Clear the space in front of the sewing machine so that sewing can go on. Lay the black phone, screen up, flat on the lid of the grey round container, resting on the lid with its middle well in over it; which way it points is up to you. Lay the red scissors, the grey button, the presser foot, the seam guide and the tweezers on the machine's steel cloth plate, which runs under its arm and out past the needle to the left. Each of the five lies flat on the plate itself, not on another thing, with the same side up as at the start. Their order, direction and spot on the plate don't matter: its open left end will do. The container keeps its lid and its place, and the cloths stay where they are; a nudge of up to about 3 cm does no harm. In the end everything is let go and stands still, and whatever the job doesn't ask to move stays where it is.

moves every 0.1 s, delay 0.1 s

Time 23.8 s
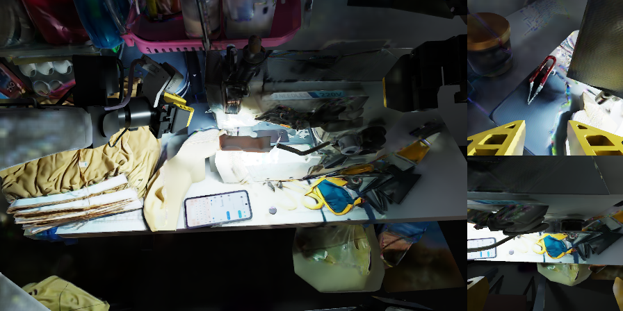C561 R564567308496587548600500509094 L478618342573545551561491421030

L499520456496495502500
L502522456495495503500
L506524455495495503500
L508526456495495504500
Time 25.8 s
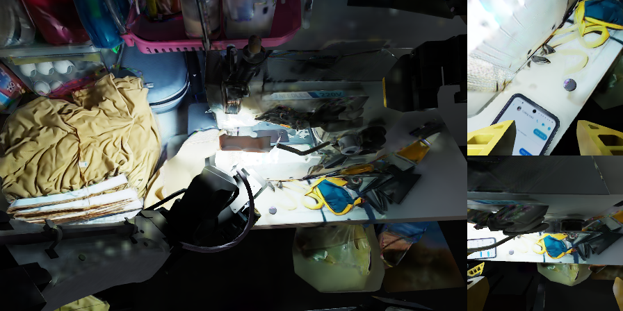C561 R564567308496587548600500509094 L513643298554572544566496425044

L518535501490495516500
L510529501493495512500
L506527501494496511500
L504528499494497512500
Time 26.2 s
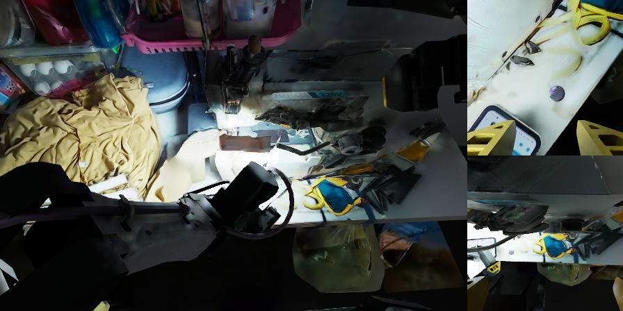C561 R564567308496587548600500509094 L520647299547579539568497426044

L504528499494498512500
L502527498494498511500
L499525498495498510500
L497524497496498510500
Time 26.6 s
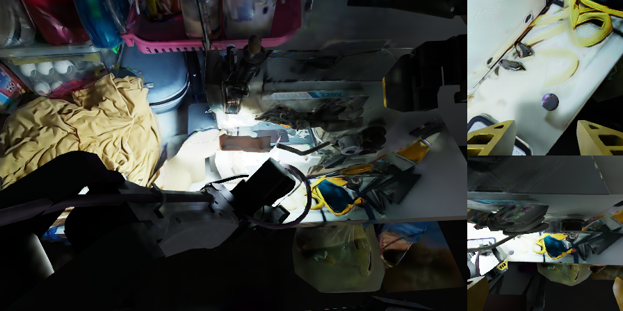C561 R564567308496587548600500509094 L525650299542584535568497427044

L497525496496498510500
L497526496496499510500
L497526497496499510500
L495525497496499510500
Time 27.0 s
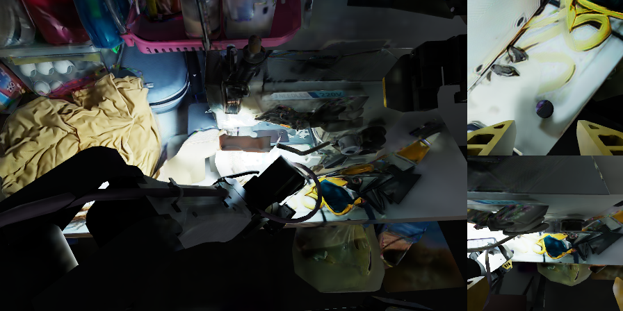C561 R564567308496587548600500509094 L528651300539586532568497427044

L493524496497498509500
L491522496498498508500
L489523495498498508500
L489523495498499508500
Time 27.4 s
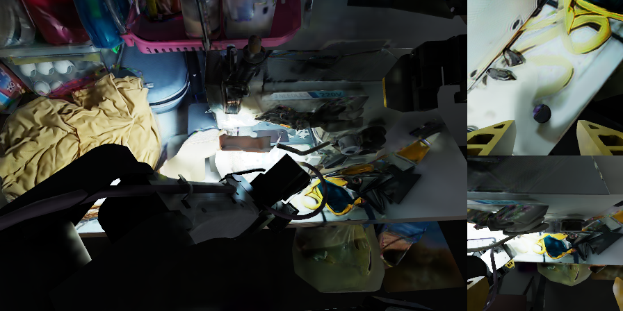C561 R564567308496587548600500509094 L529651300538587532568497427044

L489523495498499508500
L490519495498499506500
L494510498499499504500
L496504499
